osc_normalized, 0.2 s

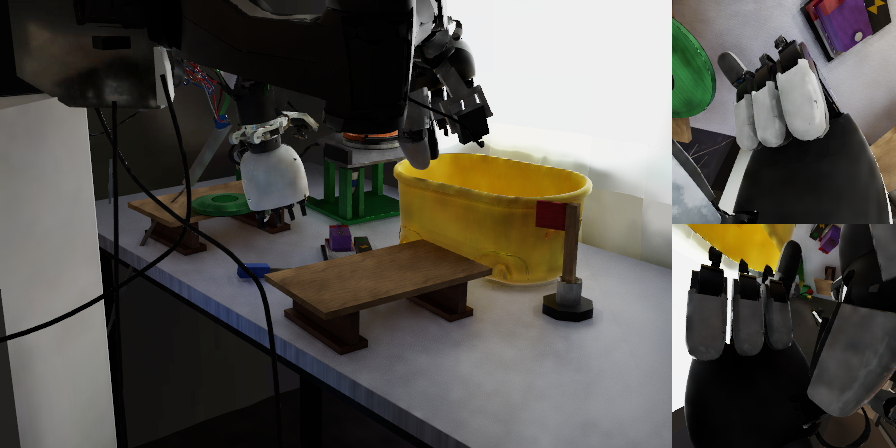R 315 -179 212, -16 31 -94, -88 -48 -1, 39, tips 33 106 75, 35 42 81, 22 77 10, 38 76 -3, 52 74 -17. L 283 160 95, 0 85 -53, 5 -53 -85, 38, tips 32 -100 75, 33 -36 77, 21 -71 12, 36 -70 -1, 51 -70 -13. Camera -400 -886 438, 60 74 -30, 78 -63 0

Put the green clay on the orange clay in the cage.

[0.000, 0.000, 0.000, 0.000, 0.000, 0.000, 0.04, 0.000, 0.000, 0.000, 0.000, 0.000, 0.000, 0.000, 0.000, 0.000, 0.000, 0.000, 0.000, 0.000, 0.000, 0.000, -0.016, -0.018, -0.013, 0.084, 0.014, 0.005, 0.06, 0.000, 0.000, 0.000, 0.000, 0.000, 0.000, 0.000, 0.000, 0.000, 0.000, 0.000, 0.000, 0.000, 0.000, 0.000]
